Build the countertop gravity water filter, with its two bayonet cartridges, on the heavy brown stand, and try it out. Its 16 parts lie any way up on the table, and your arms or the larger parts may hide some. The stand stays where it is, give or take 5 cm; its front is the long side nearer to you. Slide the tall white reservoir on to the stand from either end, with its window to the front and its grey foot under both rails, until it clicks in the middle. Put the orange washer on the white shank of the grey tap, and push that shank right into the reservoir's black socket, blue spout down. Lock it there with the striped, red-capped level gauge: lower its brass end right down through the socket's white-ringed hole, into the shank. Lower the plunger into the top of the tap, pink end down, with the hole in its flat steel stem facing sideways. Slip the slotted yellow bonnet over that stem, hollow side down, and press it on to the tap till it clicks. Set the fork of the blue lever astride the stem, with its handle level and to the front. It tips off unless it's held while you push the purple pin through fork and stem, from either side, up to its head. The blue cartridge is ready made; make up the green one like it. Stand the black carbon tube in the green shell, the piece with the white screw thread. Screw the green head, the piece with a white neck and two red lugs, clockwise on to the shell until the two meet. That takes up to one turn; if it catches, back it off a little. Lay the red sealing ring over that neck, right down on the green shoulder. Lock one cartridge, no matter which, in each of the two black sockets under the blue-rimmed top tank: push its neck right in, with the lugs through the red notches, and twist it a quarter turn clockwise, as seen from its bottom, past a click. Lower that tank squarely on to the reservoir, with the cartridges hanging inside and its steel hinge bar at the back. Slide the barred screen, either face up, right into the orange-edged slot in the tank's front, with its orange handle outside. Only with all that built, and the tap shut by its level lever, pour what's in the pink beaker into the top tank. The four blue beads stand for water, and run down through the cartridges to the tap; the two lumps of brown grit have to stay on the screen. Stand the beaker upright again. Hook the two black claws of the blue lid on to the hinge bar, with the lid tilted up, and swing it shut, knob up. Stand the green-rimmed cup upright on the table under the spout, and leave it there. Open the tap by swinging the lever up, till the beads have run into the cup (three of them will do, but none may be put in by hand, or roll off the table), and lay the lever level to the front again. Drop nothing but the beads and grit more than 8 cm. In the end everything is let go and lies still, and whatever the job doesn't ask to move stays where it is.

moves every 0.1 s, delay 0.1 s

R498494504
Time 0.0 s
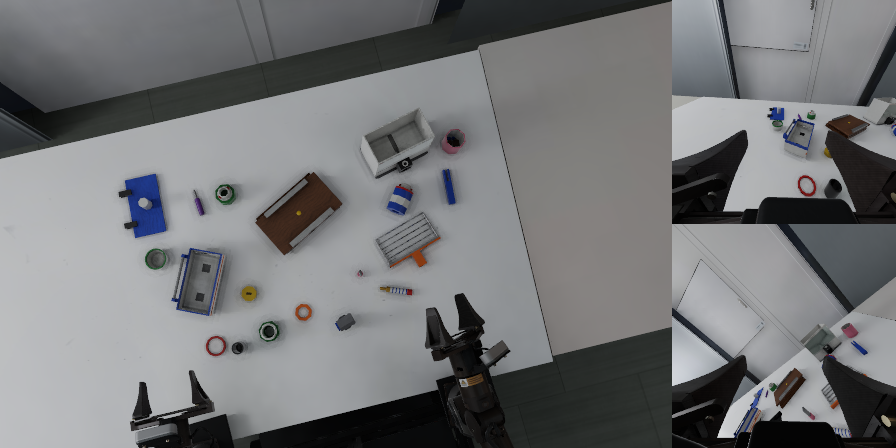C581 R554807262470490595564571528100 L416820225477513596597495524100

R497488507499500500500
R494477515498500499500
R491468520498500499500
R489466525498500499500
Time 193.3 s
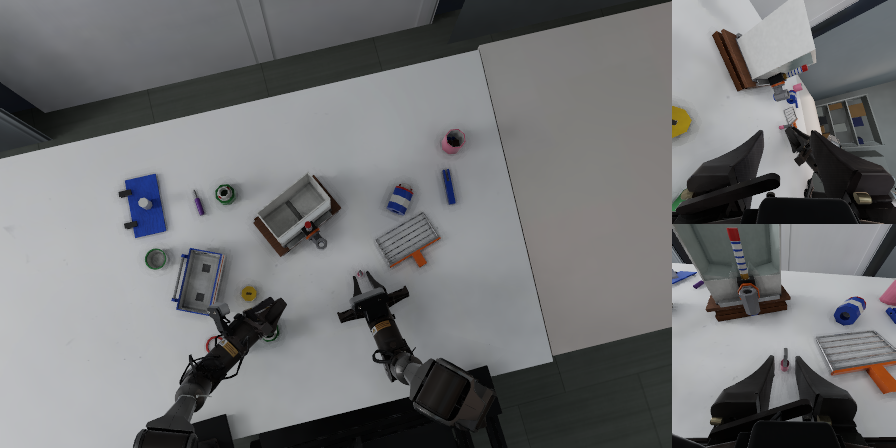C581 R515862278469550581593500536027 L469843264565530570547412494060

R497502508
R497501507
R498500504
R499499503
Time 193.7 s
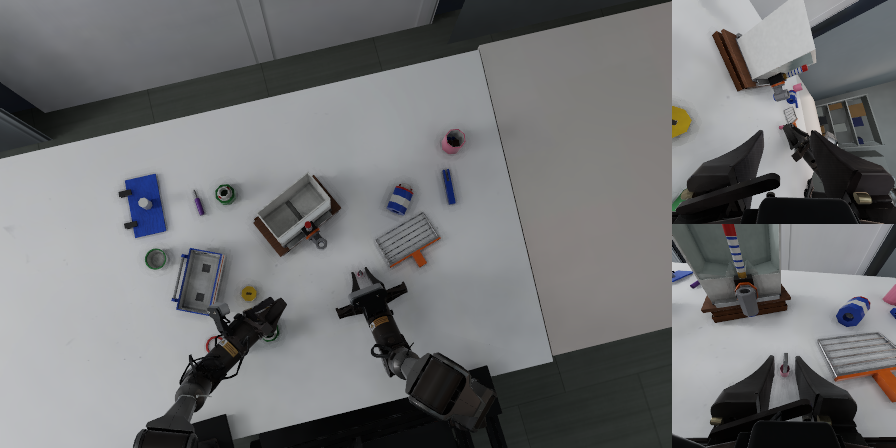C581 R514863280469550581593500536027 L469843264565530570547412494060

R500498502
R500498502
R500498501
R499498501
R499498501
R499498501
R500498501
R500498501
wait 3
R500499501501500501495
R500499500500500501495
R500500500500500500494
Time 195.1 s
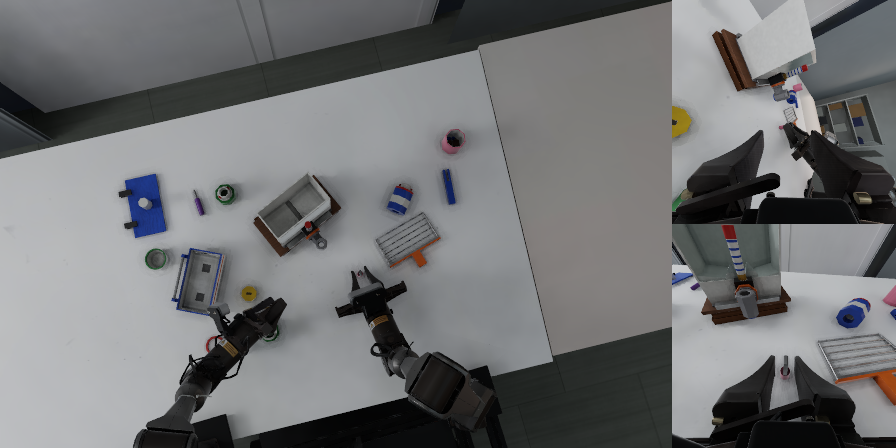C581 R514863281468549581593500536024 L469843264565530570547412494060

R501501500500500500494
R501501500500500499494
R501501500500500500494
R501501500500500499494
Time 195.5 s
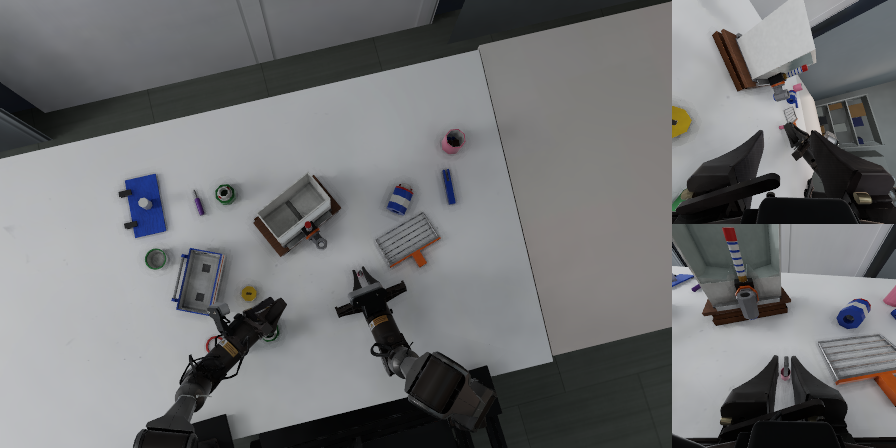C581 R514863281468549581593501536016 L469843264565530570547412494060

R501501500500500499495
R501501499500500499495
R501501499499500500495
R501501499499500500495
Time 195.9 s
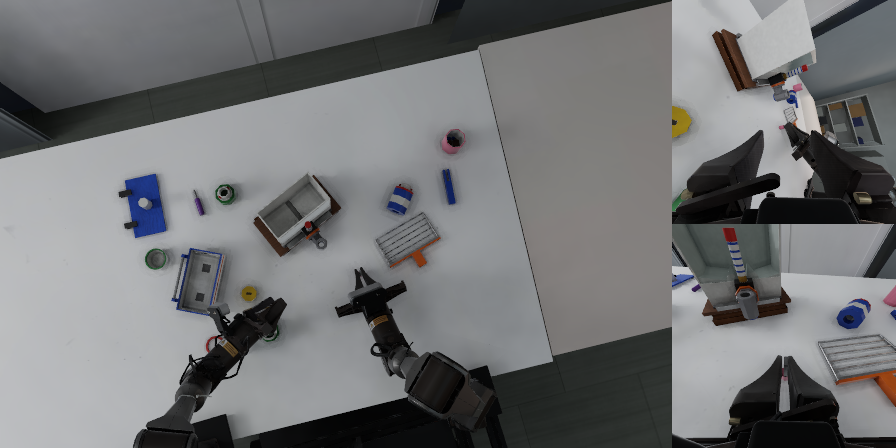C581 R514863281468549581593501536006 L469843264565530570547412494060

R501501500500500499495
hold
hold
R501501499499500500507
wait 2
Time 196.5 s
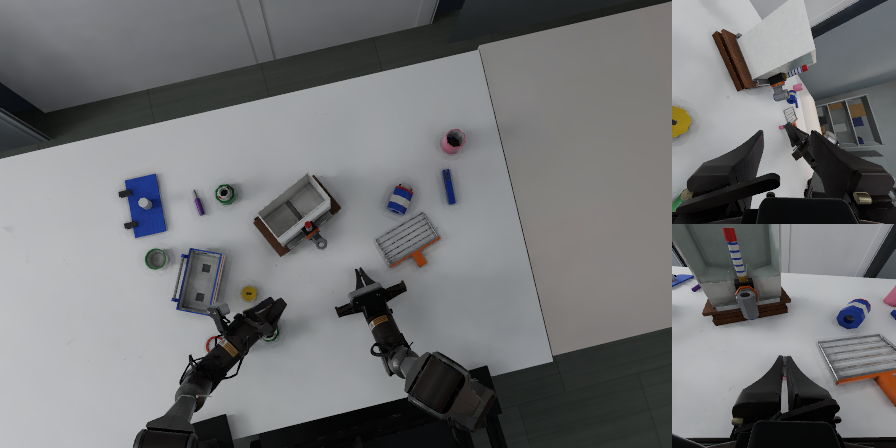C581 R514863281468549581593501536005 L469843264565530570547412494060

hold
R501494499
R501488499
R498470501500498499500
R496455504501497499500
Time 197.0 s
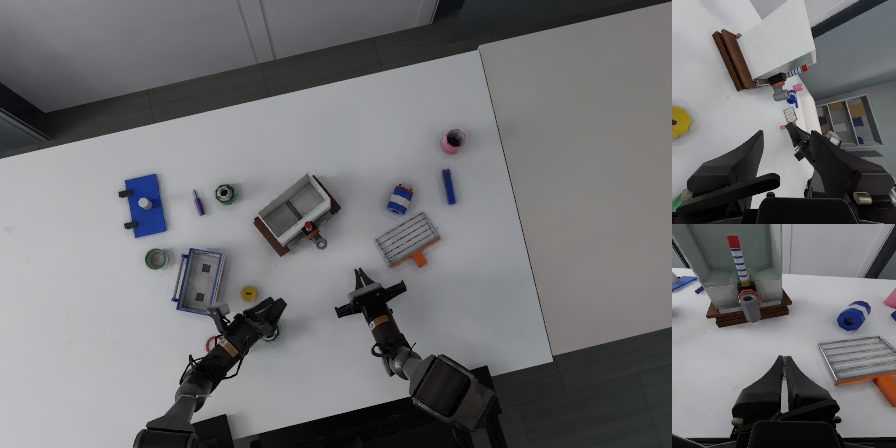C581 R513860281467549581593501537005 L469843264565530570547412494060

R483447513502492500500
R472446520502488500500
R461453525502485500500
R455457526502482500500
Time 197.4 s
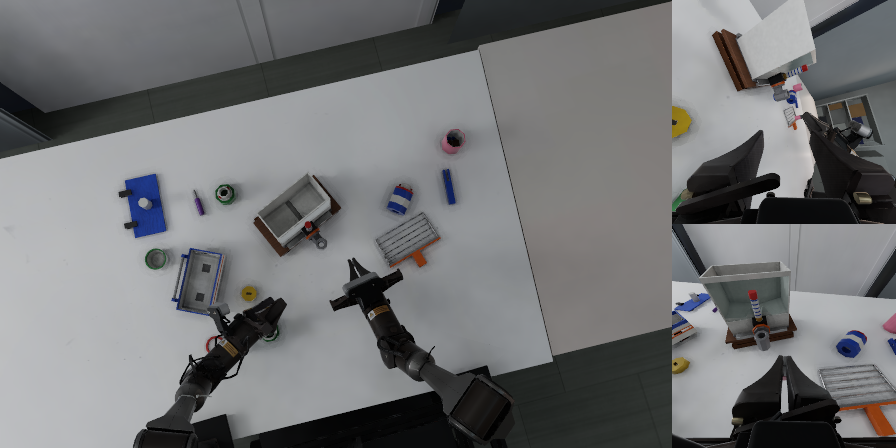C581 R507843286461547579590502543005 L469843264565530570547412494060

R461473522502484499500
R470486516502486499500
R478498511501490499500
R483502508500492500500
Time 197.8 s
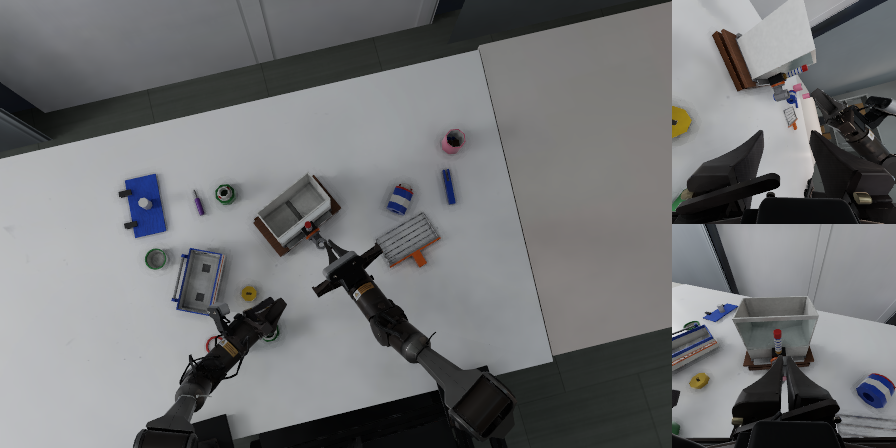C581 R495834294448544573581501558005 L469843264565530570547412494060

R489504505500495500500
R493506503
R496508502
R497507503500499501500
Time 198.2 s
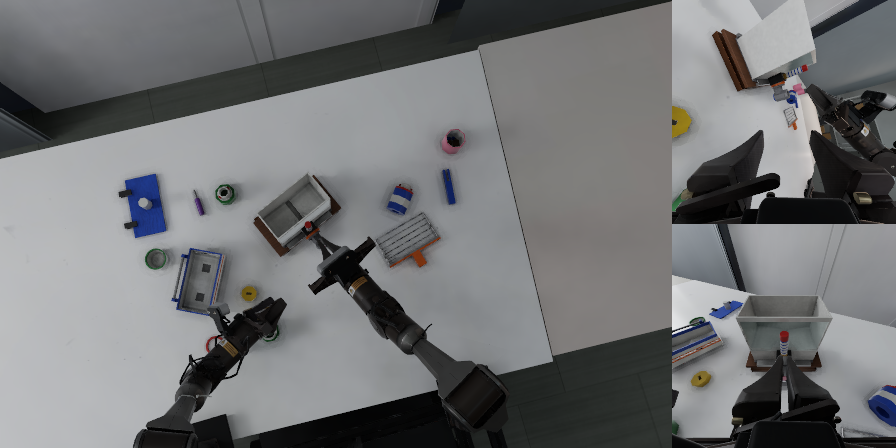C581 R492837295444545569578501563005 L469843264565530570547412494060

R497506503
R497506503
R498504502
R499502501
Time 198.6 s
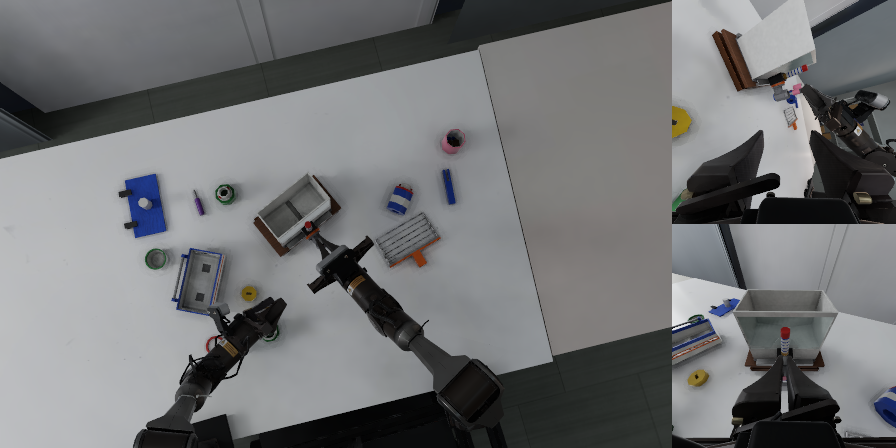C581 R492839296443545569577501563005 L469843264565530570547412494060

hold
hold
hold
hold
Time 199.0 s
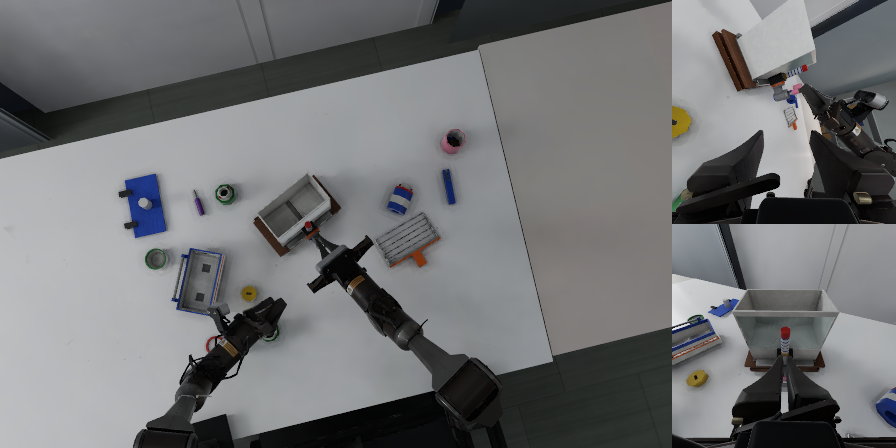C581 R491840296443545569577501563005 L469843264565530570547412494060

R500502500
R501505500500499500500
R501506500
R501507501
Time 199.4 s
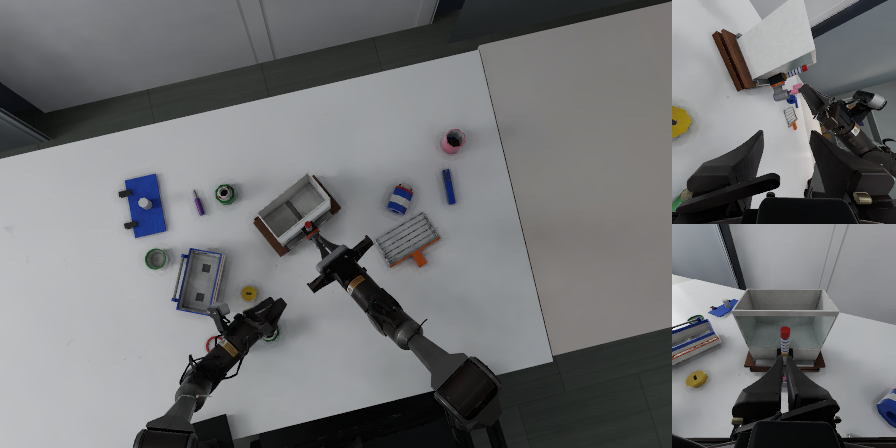C581 R491840296443545569577501563005 L469843264565530570547412494060

R500505501
R500502500
hold
hold
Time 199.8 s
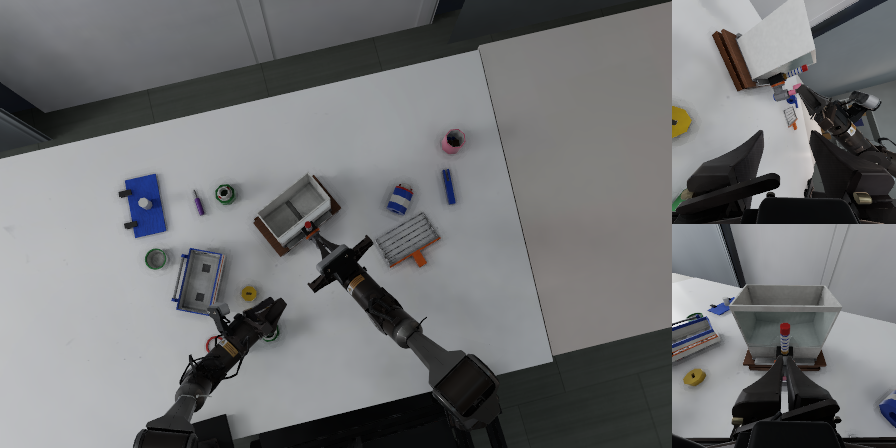C581 R491842296442545568577501564005 L469843264565530570547412494060

hold
R500501500
R500502500
R500503500
R500505500
R500506500
R500506500
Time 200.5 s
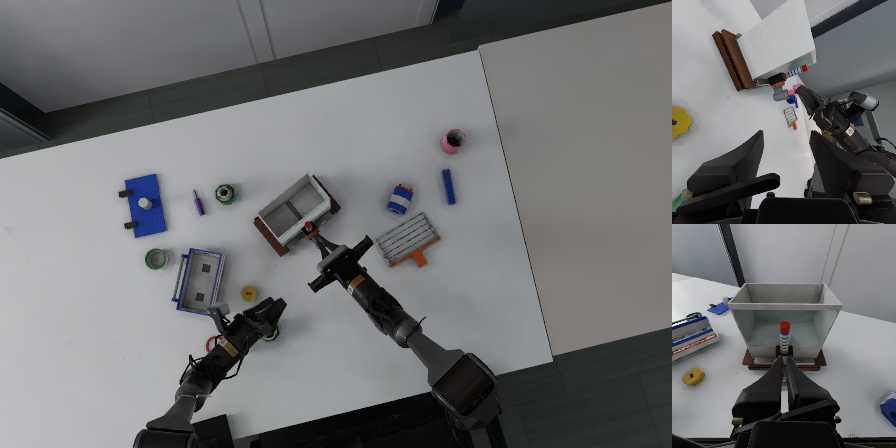C581 R491843296443545569577501564005 L469843264565530570547412494060

R500506500
R500506500
R500504500
R500502500
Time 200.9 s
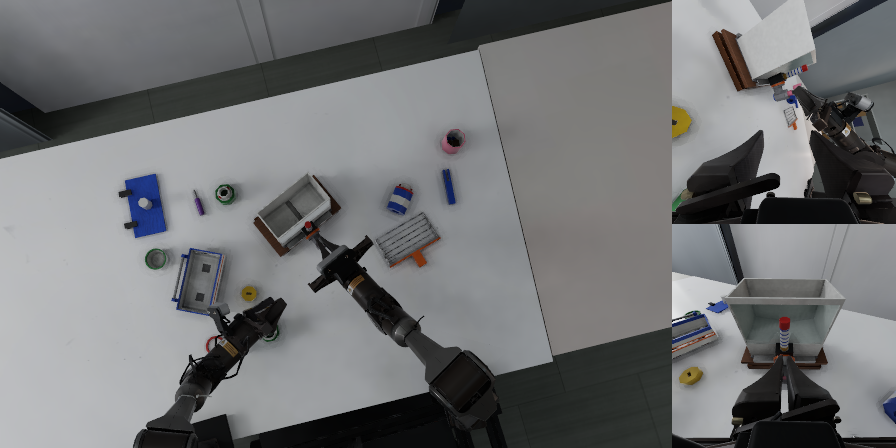C581 R491844296443545569577501564005 L469843264565530570547412494060

hold
hold
R500504500
R500507500500500499500
R500507500
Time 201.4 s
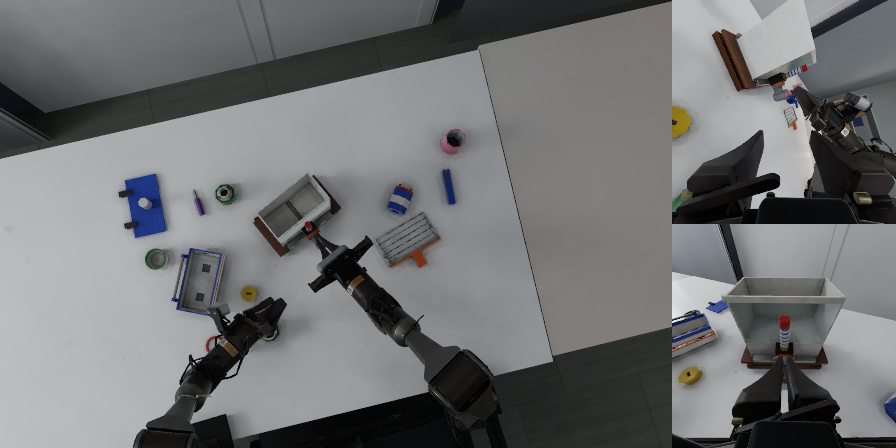C581 R491845296443545569577501564005 L469843264565530570547412494060

R499506500
R499505500
R499504500
R499502499
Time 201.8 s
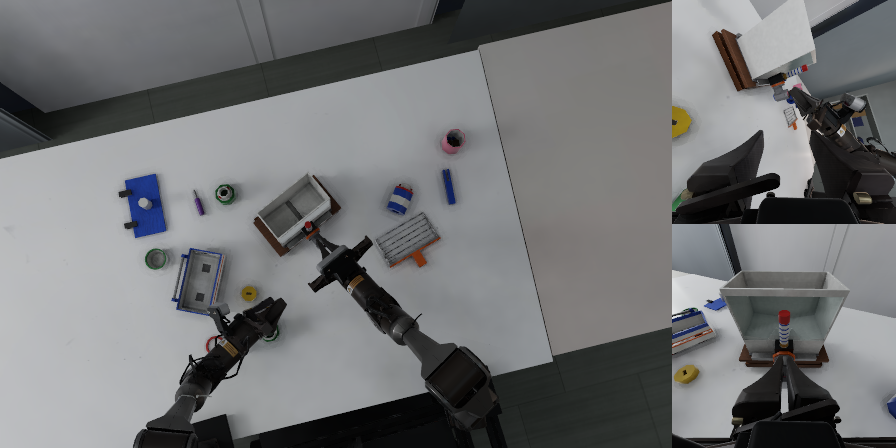C581 R491847297443545569577501564005 L469843264565530570547412494060

hold
hold
hold
R499500499500500500514
R499500499500500500510
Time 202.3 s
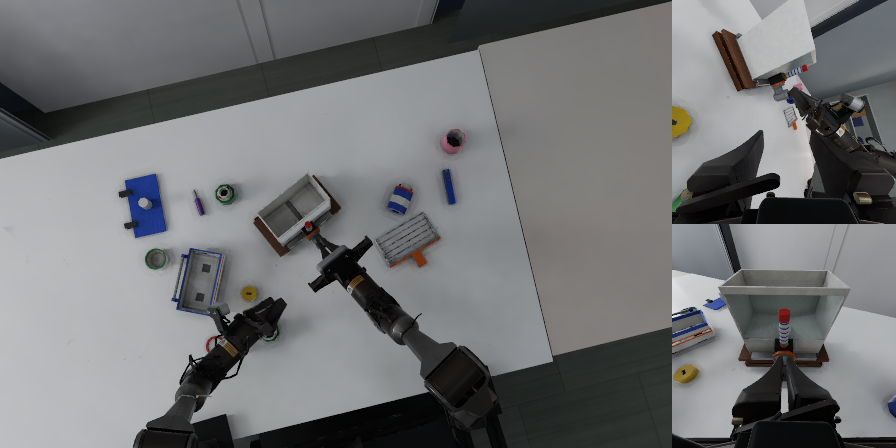C581 R492847297443545569577501564007 L469843264565530570547412494060

hold
hold
hold
hold
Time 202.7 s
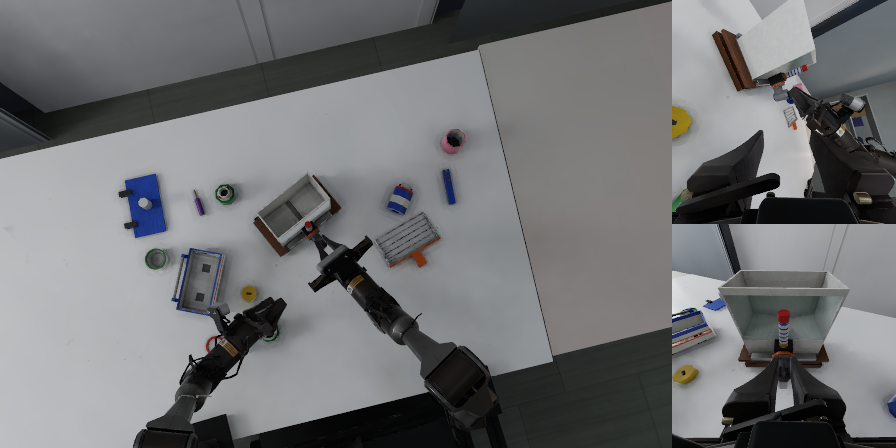C581 R492847297443545569577501563015 L469843264565530570547412494060

hold
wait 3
R504498495 L497499500500497502500
R507495491 L493497499501494503500
R514487482500499499500 L482493498502489505500
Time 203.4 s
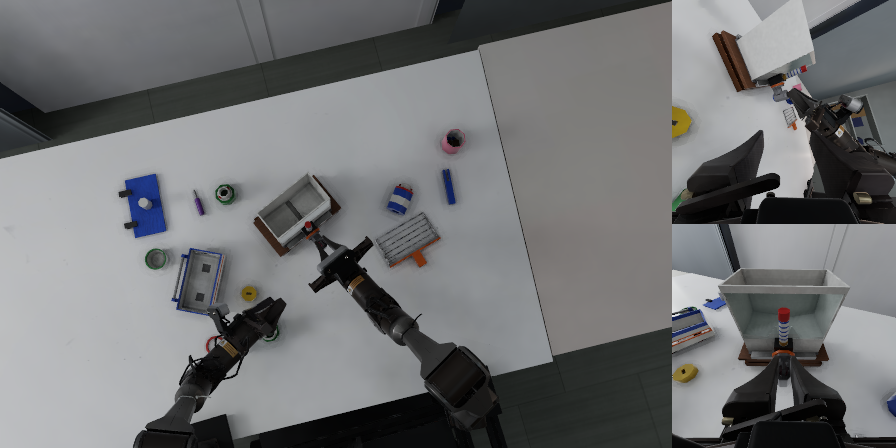C581 R492848296443545569577501563015 L469842264564530571547412494060

R519480475 L472490497502486507500
R519481476500499498500 L472491497501487508500
R508487476498495494500 L468489496501486508500
R497491476497491491500 L463487495501486508500
